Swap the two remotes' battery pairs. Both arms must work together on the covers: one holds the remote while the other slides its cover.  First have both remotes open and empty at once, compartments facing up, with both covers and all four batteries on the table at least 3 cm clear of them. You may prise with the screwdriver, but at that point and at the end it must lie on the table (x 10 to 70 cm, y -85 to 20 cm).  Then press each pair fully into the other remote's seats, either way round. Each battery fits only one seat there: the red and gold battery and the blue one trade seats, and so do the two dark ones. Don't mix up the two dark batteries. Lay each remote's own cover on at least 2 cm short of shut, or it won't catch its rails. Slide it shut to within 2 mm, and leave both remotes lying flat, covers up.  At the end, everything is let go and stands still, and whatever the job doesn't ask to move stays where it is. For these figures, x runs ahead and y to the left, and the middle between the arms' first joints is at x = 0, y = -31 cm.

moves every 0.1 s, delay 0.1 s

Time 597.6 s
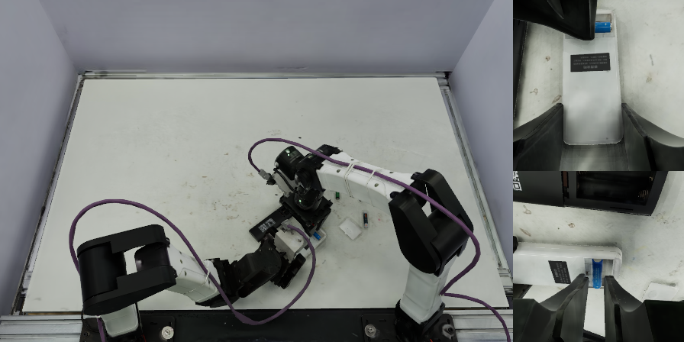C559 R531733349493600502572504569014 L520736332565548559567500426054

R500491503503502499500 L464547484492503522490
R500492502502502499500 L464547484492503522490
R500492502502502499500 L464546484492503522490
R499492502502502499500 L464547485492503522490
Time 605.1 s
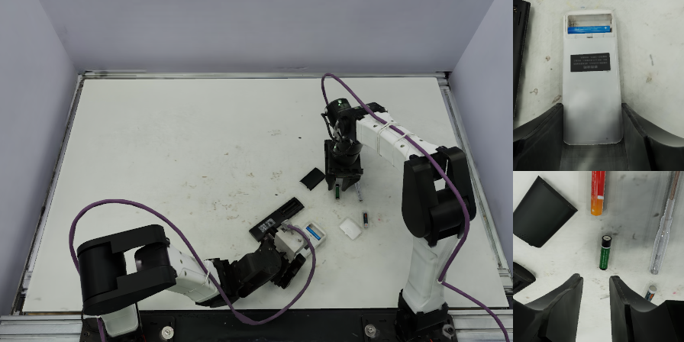C559 R549731377497599511600503497025 L520736332565548559567500426054

R505513503499506499500 L464547484492503522490
R505512502499505499500 L464547484492503522490
R505512501498505499500 L464547484492503522490
R506513501498505498500 L464546484492503522490
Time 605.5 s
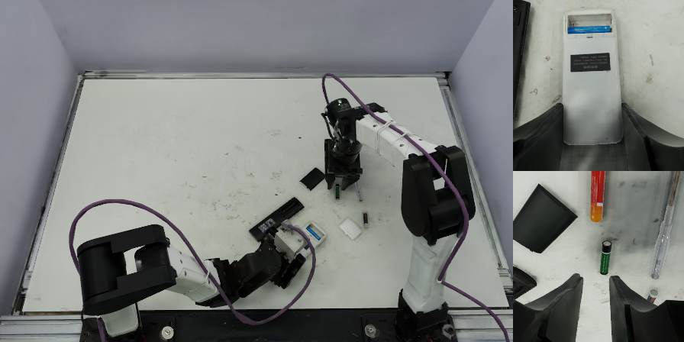C559 R549732378497599512600503496025 L520736332565548559567500426054

R505512500498504498500 L464547484492503522490
R504509499498503499500 L464547484492503522490
R502504499 L464547484492503522490
L464547484492503522490
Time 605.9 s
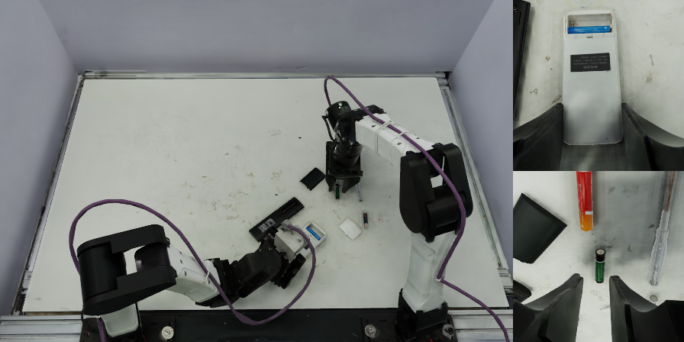C559 R550735378499600510600502492025 L520736332565548559567500426054

L464547484492503522490
L464546484492503522490
L464547484492503522490
R500502499 L464546484492503522490
R500505499499499499500 L464547484492503522490
R500508499498499499500 L464547484492503522490
R500509499497499499500 L464547484492503522490
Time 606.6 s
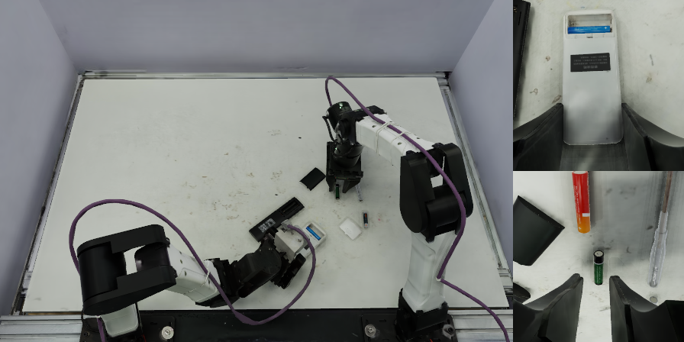C559 R550736378499600509600502491025 L520736332565548559567500426054

R500511498497499499500 L464546484492503522490
R500508499 L464547484492503522490
R500504500 L464547484492503522490
L464547484492503522490
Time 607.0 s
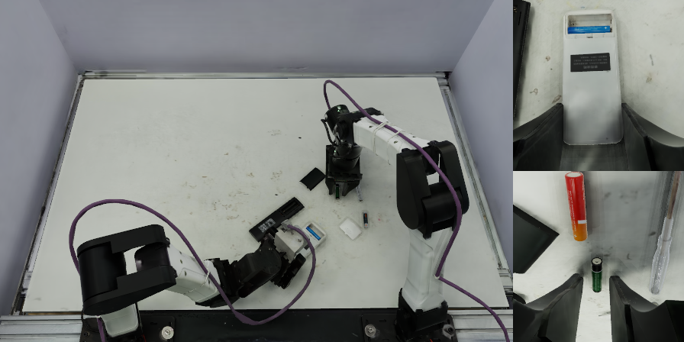C559 R551738378500600507600501491025 L520736332565548559567500426054

L464547484492503522490
L464547484492503522490
L464547484492503522490
L464546484492503522490
L464547484492503522490
L464547484492503522490
R500501499499500500475 L464546485492503522490
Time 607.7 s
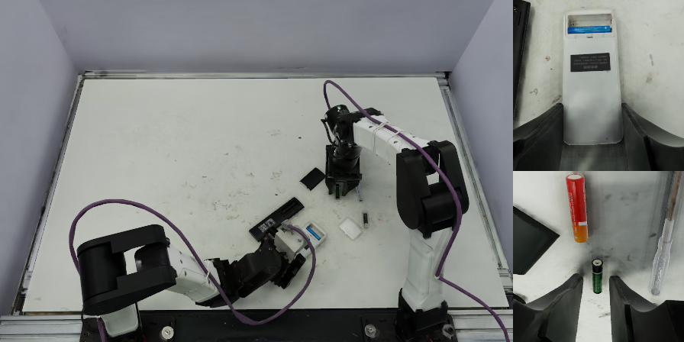C559 R551739378500600507600501491025 L520736332565548559567500426054

R500500499499500500475 L464546485492503522490
R500500500499500500485 L464547484492503522490
R500500500499500500492 L464547484492503522490
R500500500499500500492 L464547484492503522490
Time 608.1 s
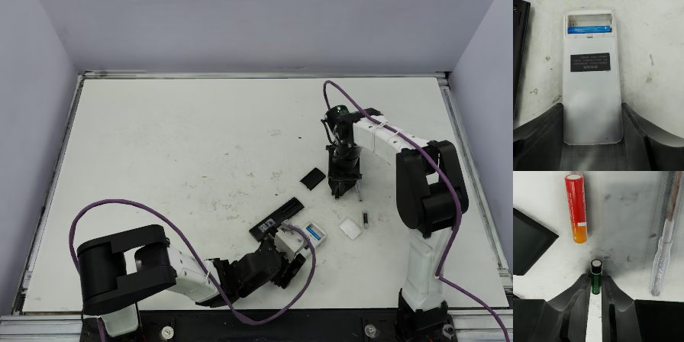C559 R551739378500600507600501491009 L520736332565548559567500426054

R500500500499500500492 L464547484492503522490
L464547484492503522490
L464547484492503522490
L464547485492503522490
L464547484492503522490
L464547484492503522490
L464546484492503522490
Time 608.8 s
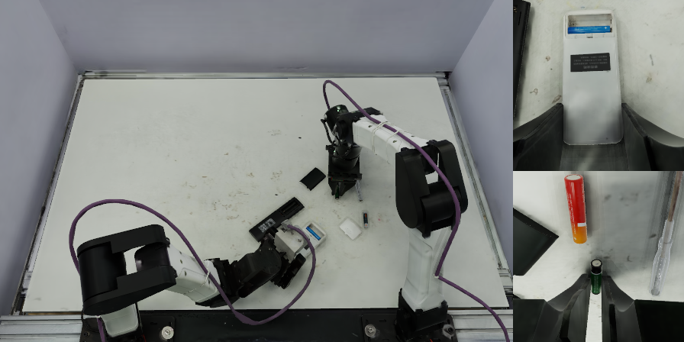C559 R551739378500600506600500491009 L520736332565548559567500426054

L464547485492503522490
L464547484492503522490
R500491500 L464547484492503522490
R500483500 L464547484492503522490
R499474501 L464546485492503522490
R499467502 L464547484492503522490
R494472492502492501492 L464547484492503522490
R488479481502484501492 L464547484492503522490
